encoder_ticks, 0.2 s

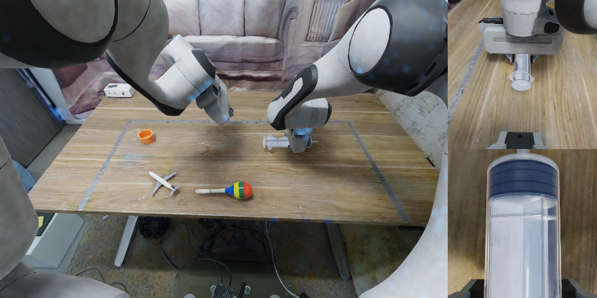R joints 2 38 1 -113 -1 150 134, 602 -220 35, -2 0 -100, -100 -8 2, 47. L joints -5 22 -12 -116 -48 139 153, 585 17 195, 4 -58 -81, -100 -7 0, 0. Camera -6 17 637, 68 3 -73, 3 -100 -1
2068,2477,2060,760,2033,3755,3576,47,1995,2295,1915,731,1498,3630,3784,0

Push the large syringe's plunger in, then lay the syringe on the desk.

2055,2491,2060,764,2032,3771,3559,4,1992,2284,1917,719,1508,3639,3766,0
